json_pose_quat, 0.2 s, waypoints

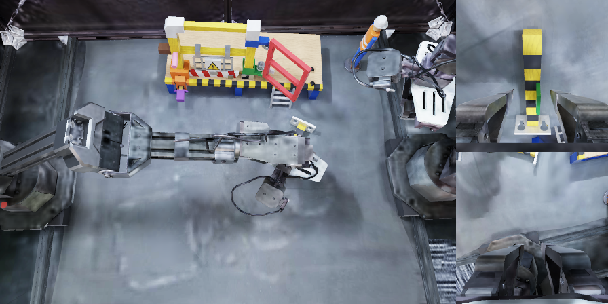R 89 -328 211, 1 0 -100, 97 -25 1, 21. L 54 -133 44, 23 -14 -96, 48 88 -1, 43. Camera -177 20 787, 31 -1 -95, -3 -100 0
{"right": {"position": [0.089, -0.328, 0.211], "rotation": [0.001, 0.790, 0.613, 0.004], "gripper": 0.021}, "left": {"position": [0.054, -0.133, 0.044], "rotation": [0.132, 0.243, 0.960, -0.039], "gripper": 0.043}}

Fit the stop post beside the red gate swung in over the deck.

{"right": {"position": [0.089, -0.327, 0.211]}, "left": {"position": [0.056, -0.134, 0.025], "rotation": [0.131, 0.244, 0.960, -0.033], "gripper": 0.044}}
